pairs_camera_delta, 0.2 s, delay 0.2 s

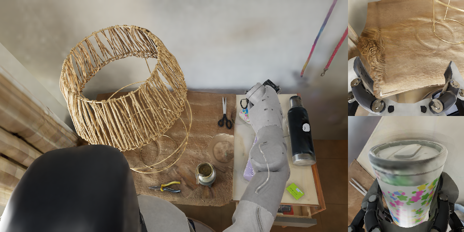R 389 -38 1189, 22 13 97, 67 70 -25, 79. L -381 257 1018, 36 -66 65, 93 20 -32, 126. Camera 1086, -14 -50 -86

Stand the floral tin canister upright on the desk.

R: position x=-6 y=-16 z=-35 rotation rx=+6.3 ry=+6.0 rz=-6.0 grip=-41
